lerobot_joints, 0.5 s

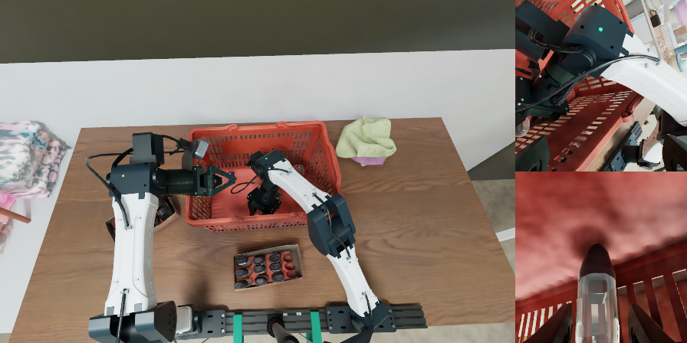R joints 33 142 122 -84 -30 66, 314 48 58, -45 30 -84, -60 -80 4, 36. L joints 3 90 99 -78 59 7, 322 130 343, 24 -84 -48, -36 -54 76, 72. Camera 46 59 916, 46 -2 -89, -3 -100 0
{"right_j1.pos": 33.0, "right_j2.pos": 141.8, "right_j3.pos": 122.1, "right_j4.pos": -84.3, "right_j5.pos": -29.5, "right_j6.pos": 66.2, "right_grip.pos": 39, "left_j1.pos": 3.4, "left_j2.pos": 90.5, "left_j3.pos": 99.0, "left_j4.pos": -78.5, "left_j5.pos": 59.4, "left_j6.pos": 6.6, "left_grip.pos": 79}

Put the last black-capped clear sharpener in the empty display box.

{"right_j1.pos": 32.9, "right_j2.pos": 142.0, "right_j3.pos": 121.4, "right_j4.pos": -84.0, "right_j5.pos": -31.0, "right_j6.pos": 65.5, "right_grip.pos": 34, "left_j1.pos": 3.4, "left_j2.pos": 90.5, "left_j3.pos": 99.0, "left_j4.pos": -78.5, "left_j5.pos": 59.4, "left_j6.pos": 6.6, "left_grip.pos": 79}
